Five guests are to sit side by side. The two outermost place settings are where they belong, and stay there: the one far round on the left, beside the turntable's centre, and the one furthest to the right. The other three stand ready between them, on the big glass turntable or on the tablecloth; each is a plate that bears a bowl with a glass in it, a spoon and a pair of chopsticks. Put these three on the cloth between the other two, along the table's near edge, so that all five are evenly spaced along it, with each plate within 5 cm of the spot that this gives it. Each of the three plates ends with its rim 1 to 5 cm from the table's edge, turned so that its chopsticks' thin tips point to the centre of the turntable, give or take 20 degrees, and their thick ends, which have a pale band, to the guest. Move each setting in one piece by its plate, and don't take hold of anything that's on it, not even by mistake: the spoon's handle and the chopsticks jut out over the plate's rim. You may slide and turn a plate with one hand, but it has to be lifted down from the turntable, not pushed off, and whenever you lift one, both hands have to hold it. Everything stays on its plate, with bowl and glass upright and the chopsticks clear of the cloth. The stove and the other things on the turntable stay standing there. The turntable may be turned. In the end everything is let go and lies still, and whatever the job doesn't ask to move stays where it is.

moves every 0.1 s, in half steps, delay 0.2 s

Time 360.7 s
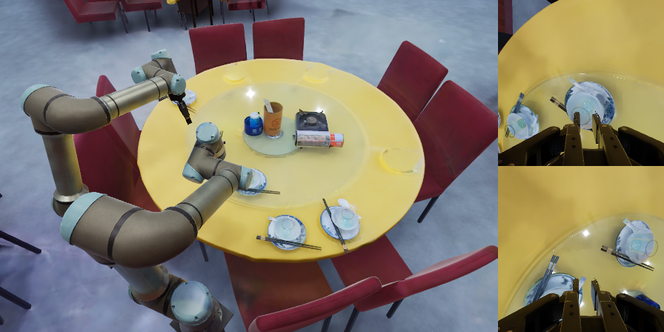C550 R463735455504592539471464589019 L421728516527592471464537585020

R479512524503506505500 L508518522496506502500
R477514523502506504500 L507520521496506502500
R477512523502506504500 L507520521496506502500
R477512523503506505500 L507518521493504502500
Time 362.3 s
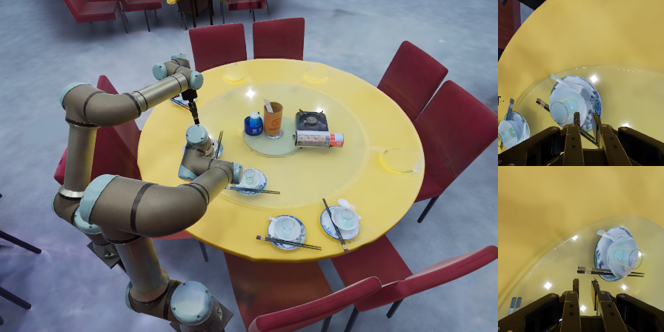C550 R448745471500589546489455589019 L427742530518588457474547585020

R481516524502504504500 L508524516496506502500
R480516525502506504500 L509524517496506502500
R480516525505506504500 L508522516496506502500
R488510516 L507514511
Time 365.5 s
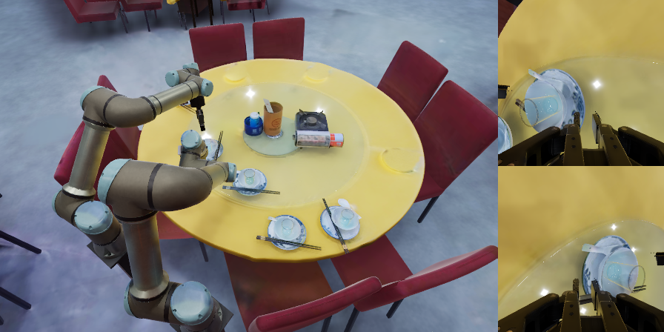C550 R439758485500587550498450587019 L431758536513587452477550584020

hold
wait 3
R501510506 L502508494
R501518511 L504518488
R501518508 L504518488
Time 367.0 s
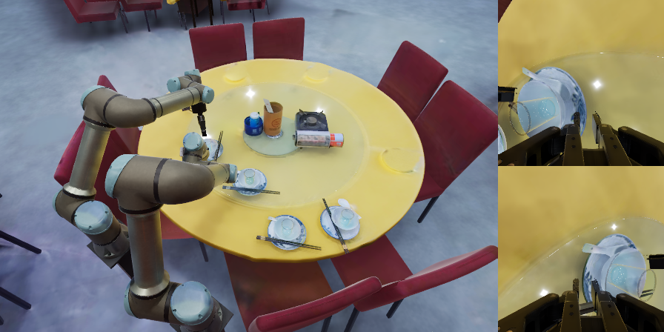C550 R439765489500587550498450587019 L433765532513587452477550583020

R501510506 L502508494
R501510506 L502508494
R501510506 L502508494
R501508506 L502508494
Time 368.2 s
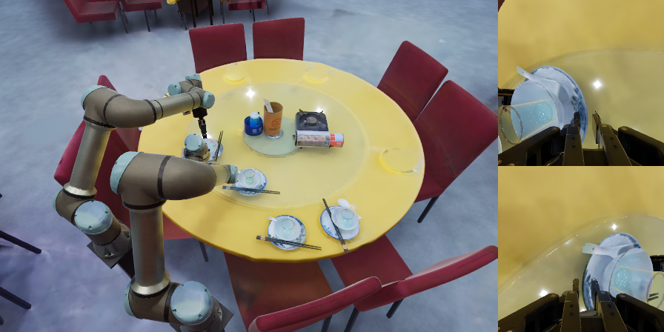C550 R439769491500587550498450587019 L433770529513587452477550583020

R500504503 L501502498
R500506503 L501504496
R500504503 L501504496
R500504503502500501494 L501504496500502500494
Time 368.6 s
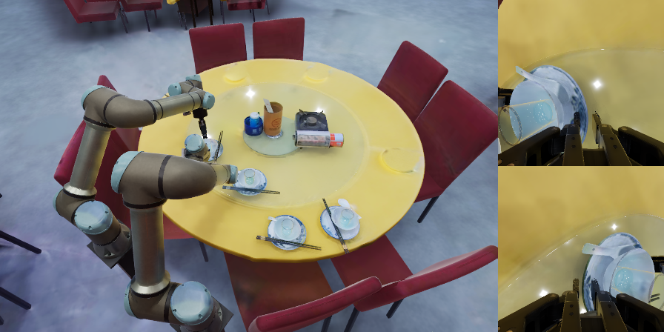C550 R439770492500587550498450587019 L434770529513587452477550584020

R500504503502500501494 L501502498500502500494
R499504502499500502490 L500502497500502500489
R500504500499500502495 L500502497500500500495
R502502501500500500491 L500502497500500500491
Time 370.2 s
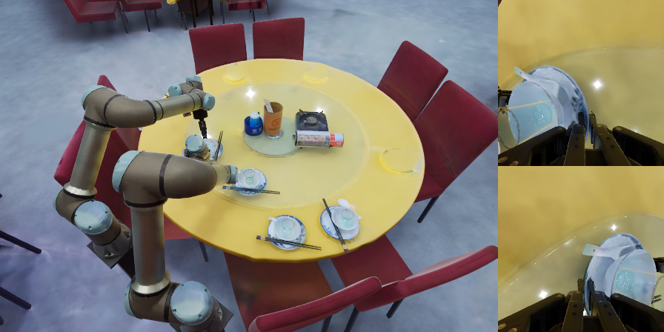C550 R439771492499587550499450587007 L434771528513587452477550584009

R502472501 L502474501
R500476503 L500478503
R500482503 L500482503
R502490501 L500490503
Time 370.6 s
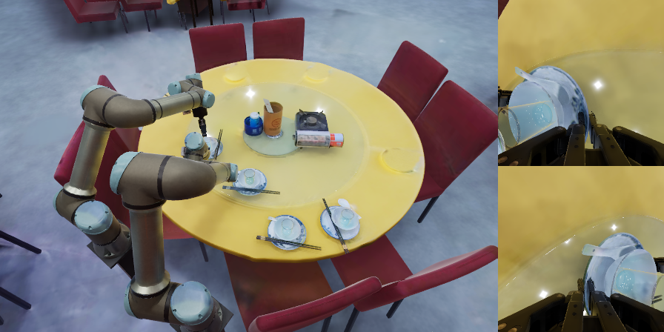C550 R439768492499587550499450587007 L434767528512586451477550583009

R502492501 L502492501
R500494500 L500496500
R500496500 L500496500
R500496500
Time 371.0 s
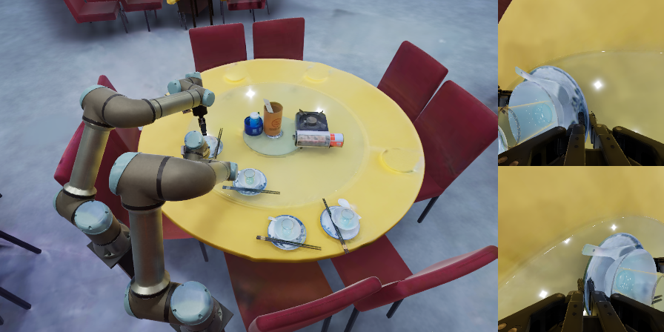C550 R439766492499587550499450587007 L434766528513587452477550584009

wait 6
R498498496 L498500496
R493500492500504500493 L498500493500502500492
R488500483500506500493 L494500485500506500492
R482500478500508500493 L493500479500508500492
R480500474500508500493 L490500474500510500492
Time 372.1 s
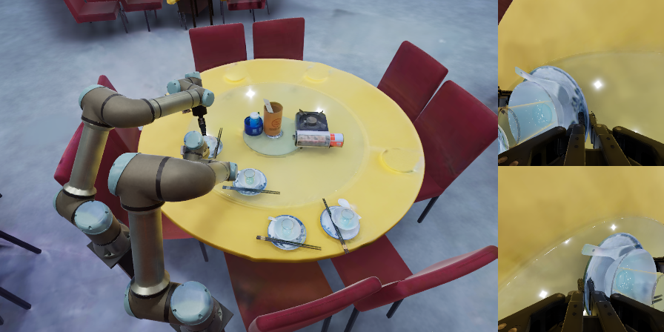C550 R439766492499587550500450587007 L433766527512587452478550584009

R480500474500510500493 L491498475500508500492
R480500474500510500493 L491500475500510500492
R481500472500508500493 L493500474500508500492
R480502474500508500493 L490500474500510500492
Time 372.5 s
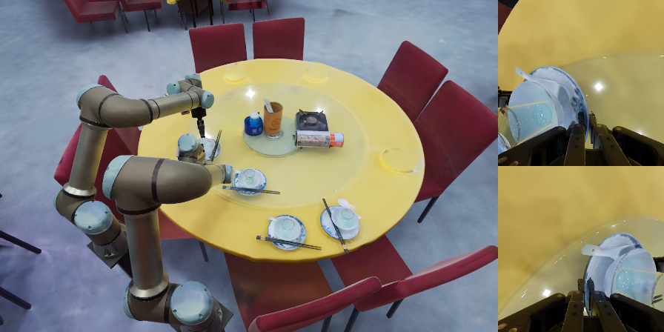C550 R435766487502587550504450586007 L432766523510587451483550585009

R480500474500508500493 L490500474500508500492
R478500473498510499493 L490500474500510500492
R481500472498508499493 L493500474500508500492
R480500474500508500493 L493500474500508500492
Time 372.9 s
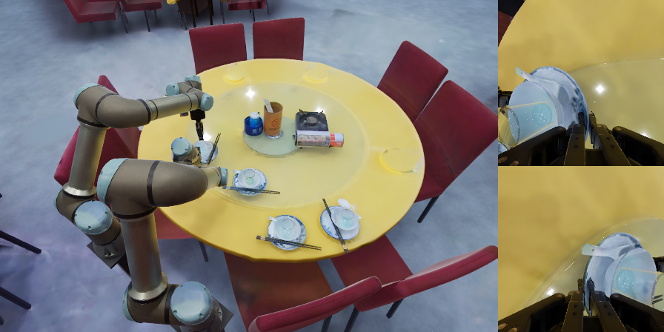C550 R432766482505587550509450586007 L430766519507586450488550586009

R480502474500508500493 L493500474500508500492
R478502473500510500493 L491498473500510500492
R480500474500510500493 L493498474500510500492
R480500474500508500493 L491498473500508500492
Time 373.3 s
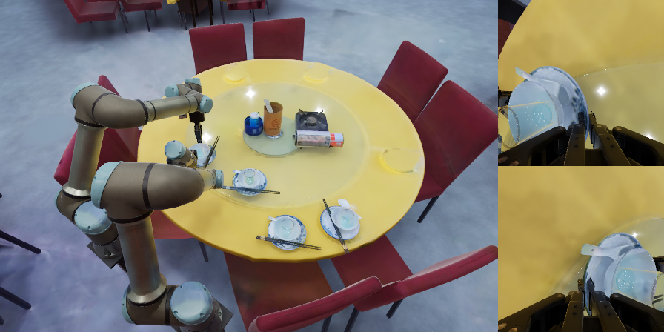C550 R428766478507587549513450586007 L429766514505586450492550586008

R480500474500508500493 L491500473500508500492
R478500473500508500493 L491500473500508500492
R480500474500510500493 L493500474500510500492
R479500475500510500493 L491500473500510500492
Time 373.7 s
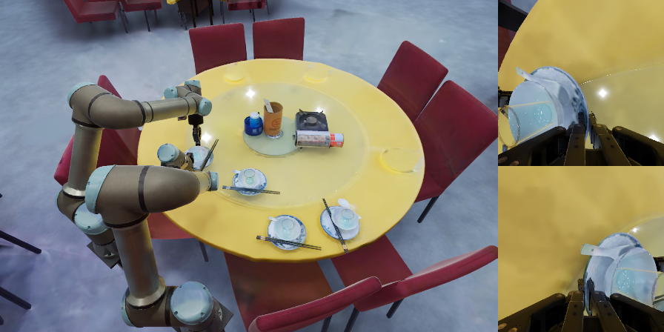C550 R424766473510587549518450585007 L427765509502586450497550586008

R479500475500510500493 L491500473500510500492
R478502473500508500493 L491500473500508500492
R480500474501508498493 L491500473500508500492
R480500474501508498493 L491500473500508500492
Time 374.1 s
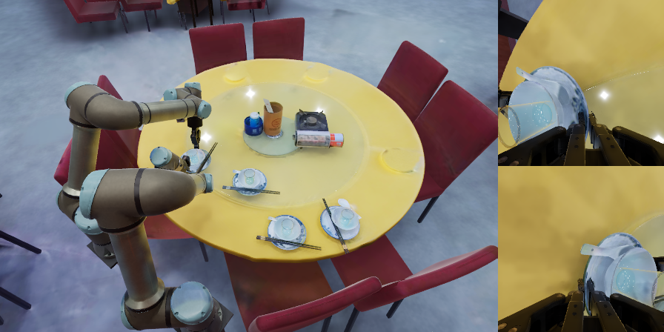C550 R421766468513587548523450584007 L425765504499587450502550586008

R480500474500510500493 L491500473500510500492
R480500474500510500493 L492500471500510500492
R480500474500510500493 L492500471502510501492
R480500474498508499493 L489500471502508501492
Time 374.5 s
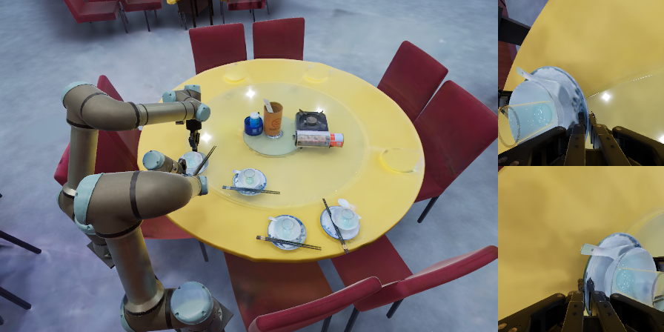C550 R417766464516587548528450582006 L424765499497586450507550586008

R480500474500508500493 L489500471500510500492
R480500474500508500493 L489500471500510500492
R480500474500510500493 L492500471499510502492
R480500474498510499493 L491500470499508502492
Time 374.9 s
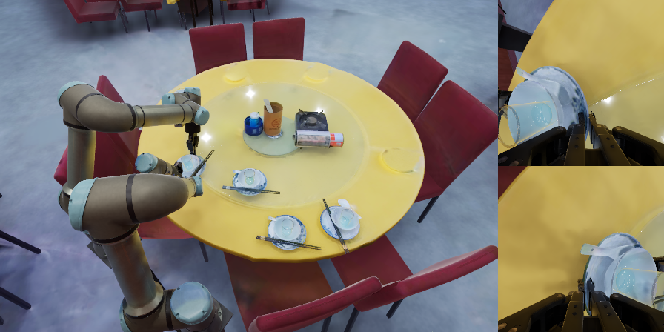C550 R413766459518587547532450581006 L422765494494587451512550586008

R480502474500510500493 L491500470499508502492
R480502474500510500493 L489500471500510500492
R480500474500510500493 L491500470500510500492
R480500474498510499493 L491500470500510500492
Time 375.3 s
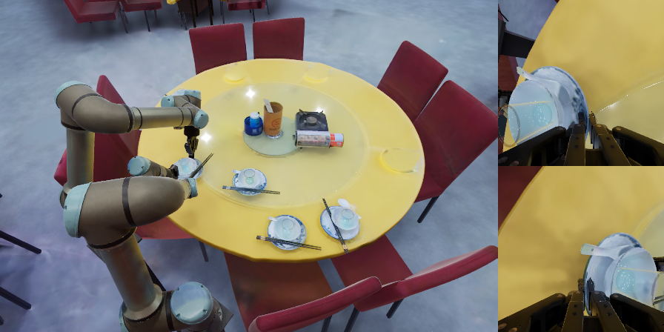C550 R410766454521587545537450579006 L421765489490586451516550585008

R480502474500508500493 L491502470500508500492
R480502474500508500493 L491502470500508500492
R480504474500508500493 L491504470500508500492
R479506475500510500493 L491506470500510500492
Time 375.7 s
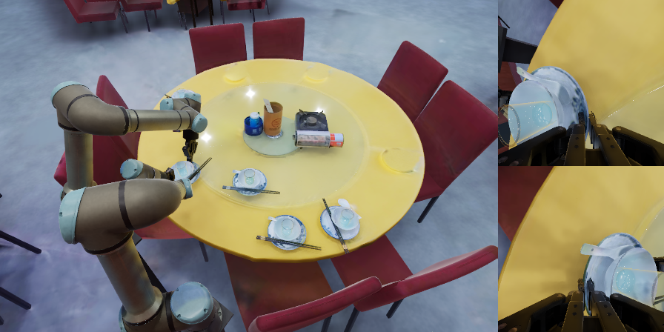C550 R406766450523587544541450576006 L419766484488587451521550584008

R479510475500510500493 L491510470500510500492
R481512475501510498493 L491512470500510500492
R481514475501508498493 L489512471500508500492
R483514476500508500493 L491512473500508500492
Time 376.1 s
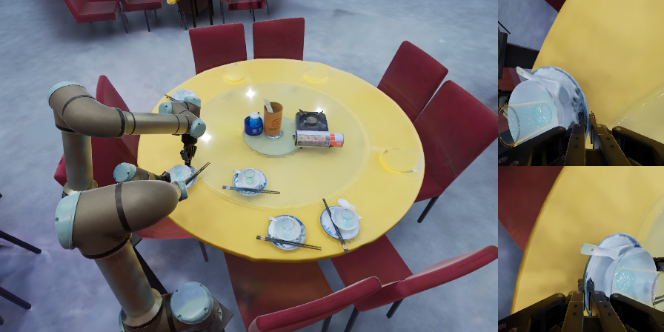C550 R402767445526587543546450574006 L417767478485587452526550583008

R482514478500508500493 L490512474500508500492
R490512484498506499493 L495510481500506500492
R490510487498506499493 L495508483500506500492
R491510485 L495508483
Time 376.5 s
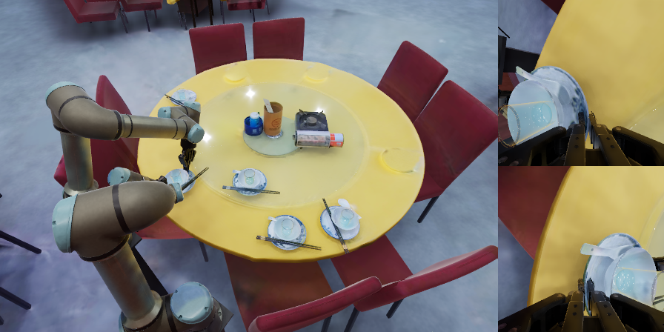C550 R399769441528587542549450571006 L416769473483587453530550581008

R488512486500506500493 L494510482500506500492
R490514487 L494512485
R491514488501506498493 L496512486499506502492
R493514489 L496512486
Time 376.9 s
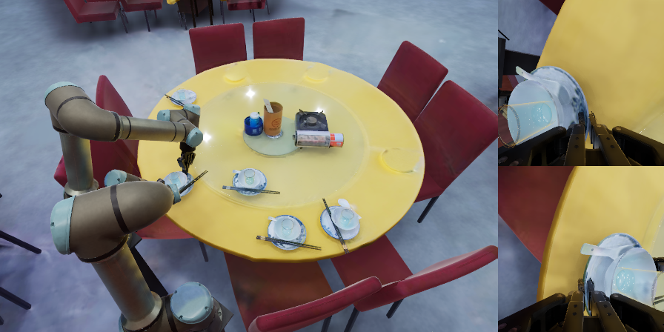C550 R397771439529587540551450570006 L415770471482587454533550580008

R495512491 L497510488
R497510495 L498508493
R498510496500502500493 L498508496500502500492
R497510498 L498510496
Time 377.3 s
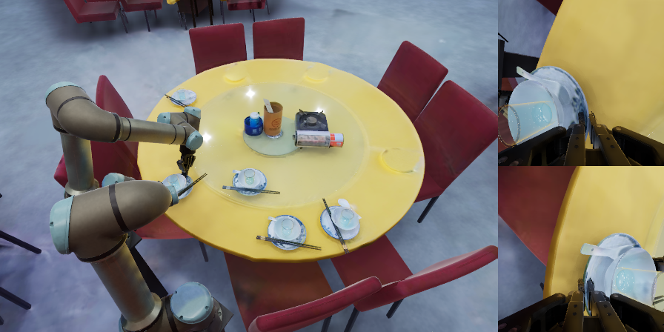C550 R396772437530586540552450569006 L414772468480586454534550579008

R498512496 L498512496
R498512496 L498510496
R500512497 L500510497
R500512497498502499493 L498510496
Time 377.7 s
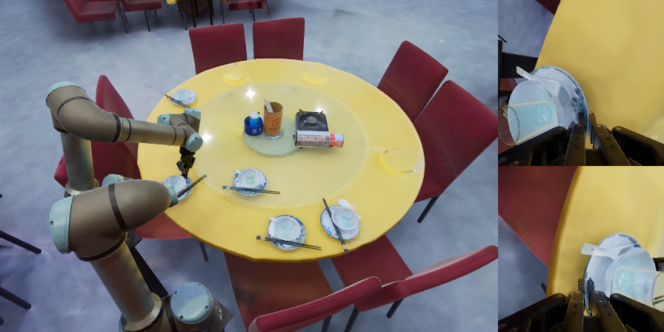C550 R396774437530586540553450568006 L414774468480587454535550579008

R500510497 L498510496
R498508499 L500508497
R498506499 L498506499
R500506500 L498508499
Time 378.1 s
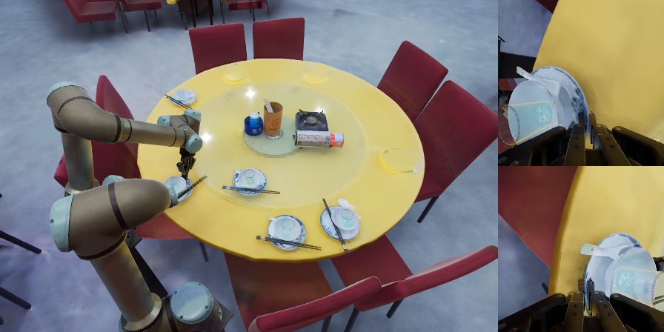C550 R395775436531587539553450568006 L414775467480587454535550579008

R500508500 L498508499
R500508500 L500508500
R500508500 L500508500
R500508500 L500508500
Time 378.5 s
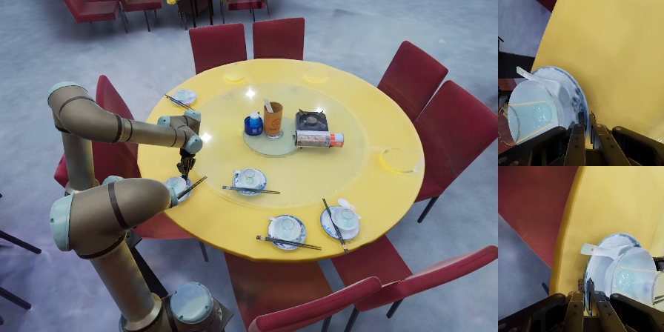C550 R395776436531587539553450568006 L414776467480587454535550579008

R500508500 L500508500
R500508500 L498508499
R500508500 L498508499
R500508500 L498508499
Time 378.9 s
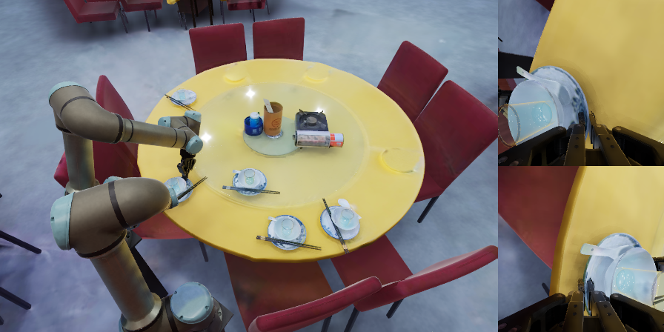C550 R395777436531587539553450568006 L414777467480587454535550579008

R500506500 L498506499
R501504498
hold
hold
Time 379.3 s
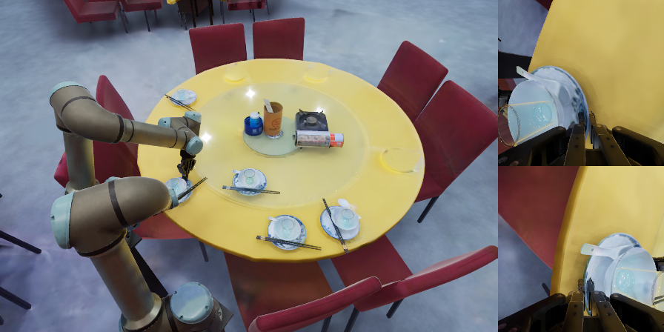C550 R395778436531587539553450568006 L414778467480587454535550579008

hold
hold
R500502500500500500514 L500500500500502500514
R500502500500500500506 L500500500500502500505
R500502500500500500513 L500500500500502500512
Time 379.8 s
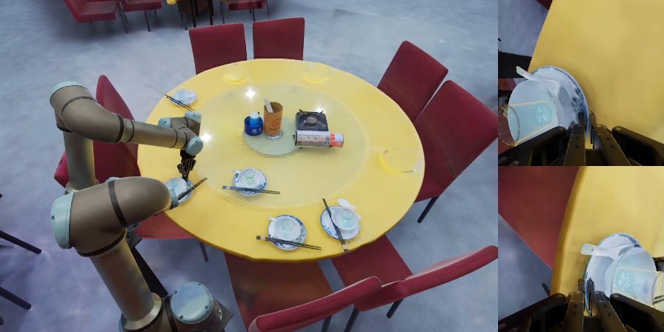C550 R395778436531587539553450568006 L414778467480587454535550579008

R498500499
R497490495500500500506 L502490504499500502506
R493480489 L504480511
R488460483 L511462519
